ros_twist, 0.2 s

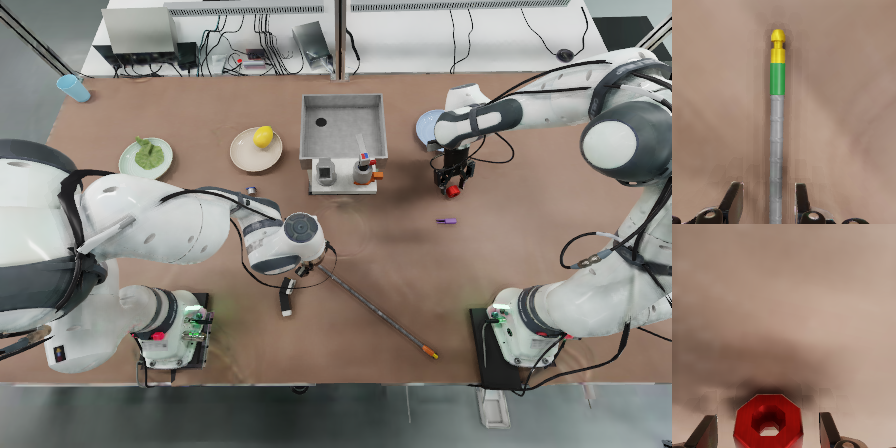R 416 -395 26, -50 -17 -85, 30 -95 1, 66. L 151 94 32, 0 0 -100, 80 -60 0, 34. Camera -54 20 937, 35 1 -94, -1 -100 -1

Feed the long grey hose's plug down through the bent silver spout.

right_twist: {linear: {x: -0.007, y: -0.004, z: -0.006}, angular: {x: 0.00, y: 0.00, z: 0.00}}
right_gripper: {position: 0.066}
left_twist: {linear: {x: 0.003, y: -0.001, z: -0.009}, angular: {x: 0.00, y: 0.00, z: 0.00}}
left_gripper: {position: 0.034}
